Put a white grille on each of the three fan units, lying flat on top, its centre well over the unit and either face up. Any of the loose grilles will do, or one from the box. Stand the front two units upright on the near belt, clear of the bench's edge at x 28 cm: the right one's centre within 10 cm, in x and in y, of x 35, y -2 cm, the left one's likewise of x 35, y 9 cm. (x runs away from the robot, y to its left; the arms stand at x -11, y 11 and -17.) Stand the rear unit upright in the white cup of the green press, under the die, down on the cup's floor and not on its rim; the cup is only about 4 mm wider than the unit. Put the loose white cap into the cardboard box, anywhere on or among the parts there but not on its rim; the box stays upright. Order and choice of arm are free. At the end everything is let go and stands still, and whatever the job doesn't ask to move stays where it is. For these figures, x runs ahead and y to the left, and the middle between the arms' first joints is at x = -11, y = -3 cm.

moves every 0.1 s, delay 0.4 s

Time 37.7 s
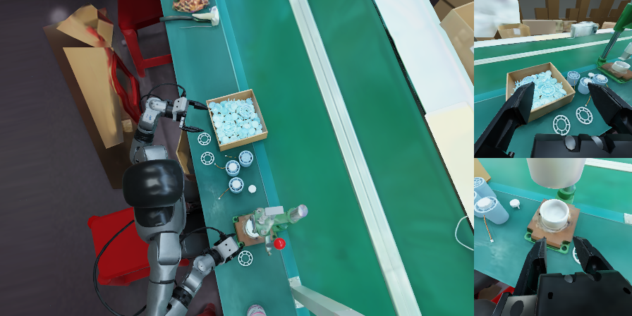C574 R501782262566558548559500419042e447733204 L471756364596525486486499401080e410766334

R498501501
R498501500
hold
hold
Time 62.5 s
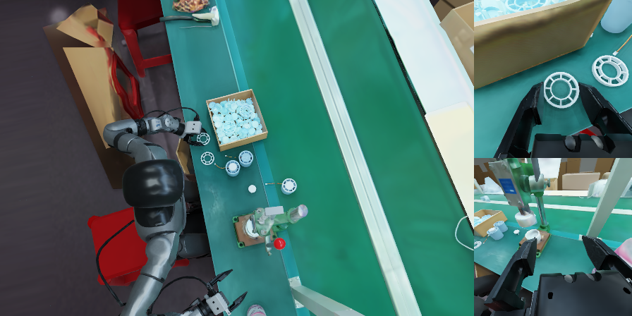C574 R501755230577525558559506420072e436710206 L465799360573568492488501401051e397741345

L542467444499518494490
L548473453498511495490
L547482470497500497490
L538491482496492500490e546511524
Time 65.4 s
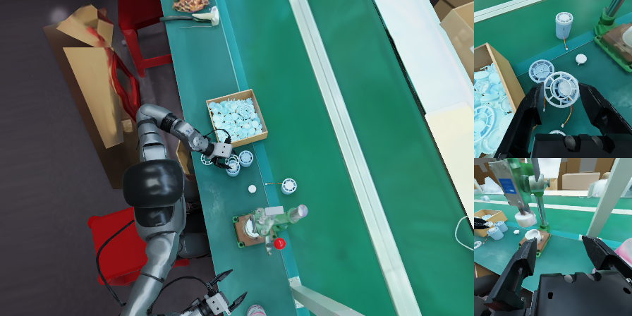C574 R501755230577525558559506420072e436710206 L496780331574564482475501403051e423744362

L498508500
L499504500
L499502500501500500518
L499502499501500500518
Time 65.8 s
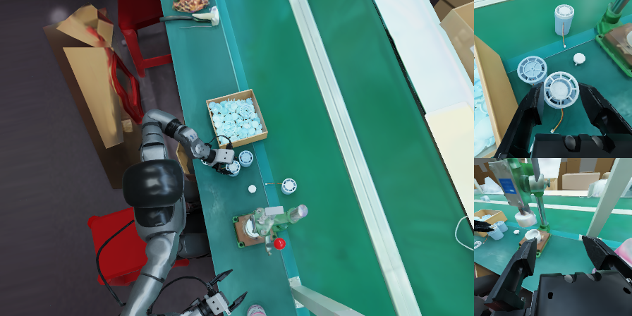C574 R501755230577525558559506420072e436710206 L496784327573567484480499402051e427750361

L499502499501500500512
L499501498
hold
hold
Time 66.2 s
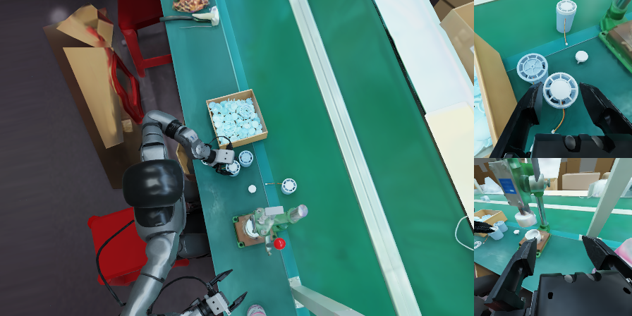C574 R501755230577525558559506420072e436710206 L496786328573567486481500402060e427751360

hold
hold
hold
hold
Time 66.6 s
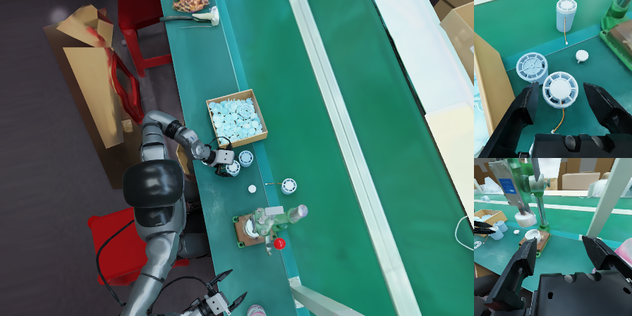C574 R501755230577525558559506420072e436710206 L496786327573567486481500402067e427752360

hold
L500505502500490500505
L500510504500479500505
L499515503499478501500
L498516504500482501500
L499515505502489501500
L499512503501494500500
L499508502
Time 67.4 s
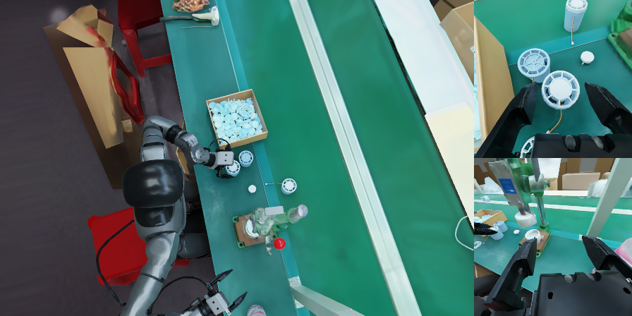C574 R501755230577525558559506420072e436710206 L496788327574567496495500400071e427756357

L499505501
L500502499500500500469
L500502498499501500469
L499502498499501501482
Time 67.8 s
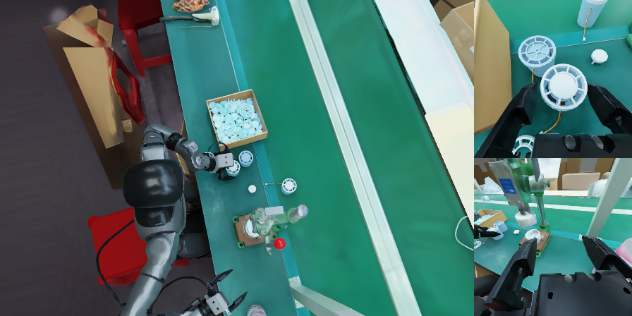C574 R501755230577525558559506420072e436710206 L496792329574567507509501400071e426761352

L499501499500500501487
L499501499500500501487
L499501499500500500487
hold
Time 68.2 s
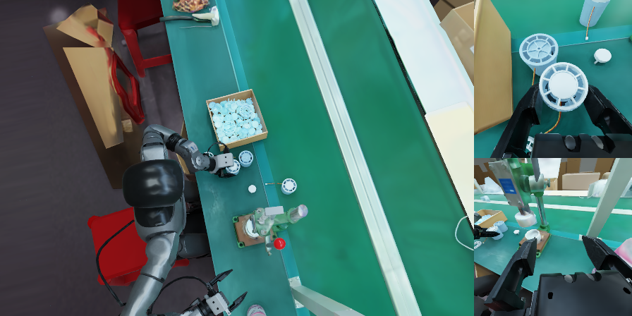C574 R501755230577525558559506420072e436710206 L496793329574567508510501400054e426761352

hold
hold
hold
hold
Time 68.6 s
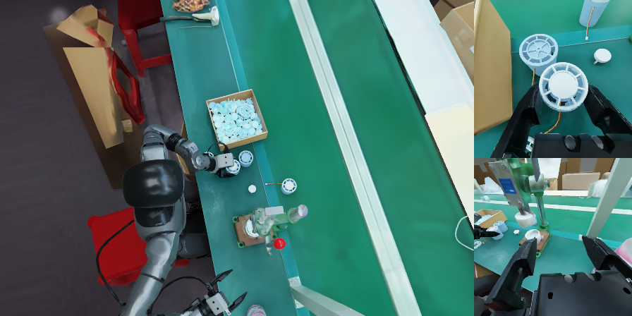C574 R501755230577525558559506420072e436710206 L496793329574567508510501400054e426761352

L499493499
L500486499
L506476491499502500490
L515468485500503499490
L528469477499504500490
L536474473500503501490
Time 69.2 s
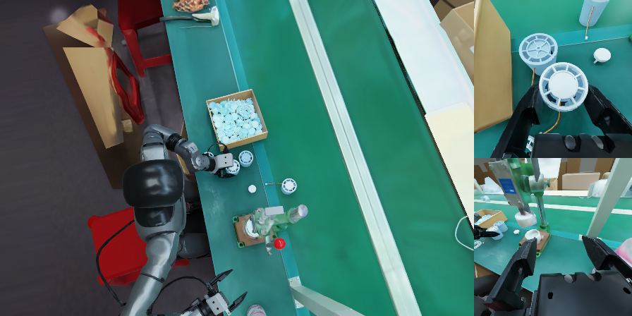C574 R501755230577525558559506420072e436710206 L496793329573568508509501400054e427761352

L546487486500499503490
L553496502501495504490
L557506522501490503490
L558509530500489502490
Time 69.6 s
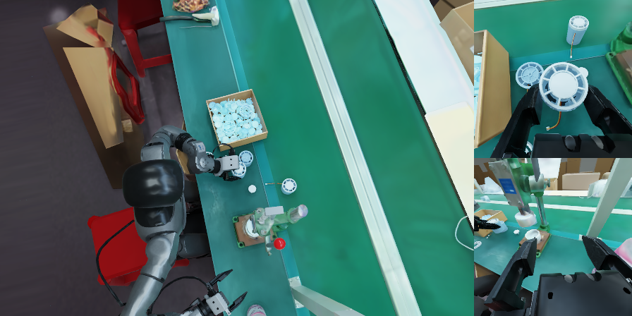C574 R501755230577525558559506420072e436710206 L504781322576565504505500400054e439762351

L555513539500489500490
L554514541500490499490
L546516539500491498490
L539516536501492498490
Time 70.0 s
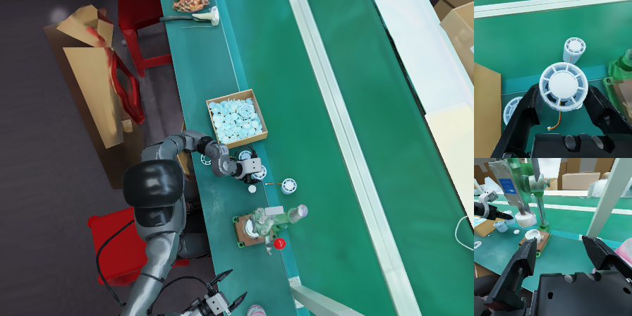C574 R501755230577525558559506420072e436710206 L522780322573568507510501400054e458760347

L527515525500494497490
L519513517500496497490
L513507509500498496490
L511502505501499496490
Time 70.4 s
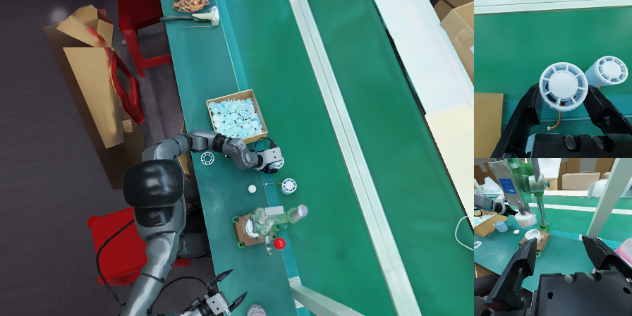C574 R501755230577525558559506420072e436710206 L538788334570570515519501402054e465756345

L510496503501500495490
L507498502
L505497502
L503497503
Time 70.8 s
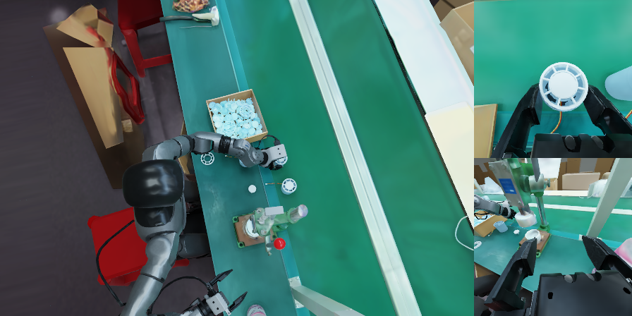C574 R501755230577525558559506420072e436710206 L542796339569570517523501403054e467755343

L503497502500499499519
L503497502500499500519
L503495502500499499513
L506491502
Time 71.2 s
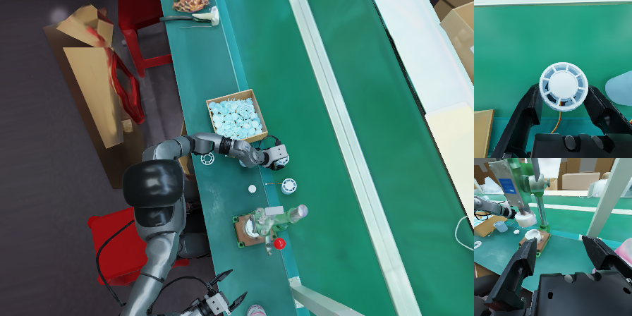C574 R501755230577525558559506420072e436710206 L543796339571568517523501403054e468756343

L506491501
L505492502
L503495502
L501498501
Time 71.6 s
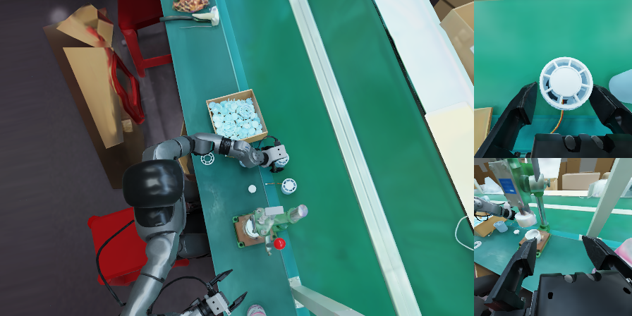C574 R501755230577525558559506420072e436710206 L543798339570569518523501403071e468756342

L501498501
hold
hold
hold
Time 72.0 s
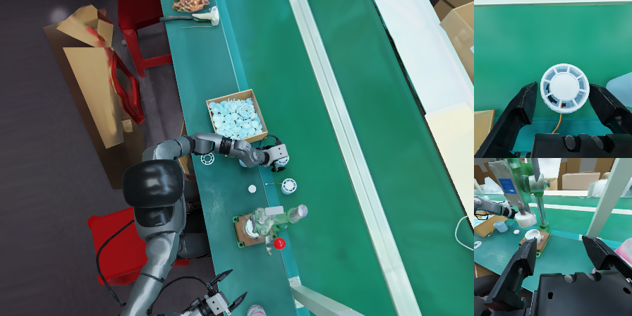C574 R501755230577525558559506420072e436710206 L544796339571568518524501403071e468755342

hold
L497497499
L493494498
L484489495
L477485493
L475481492500498494500
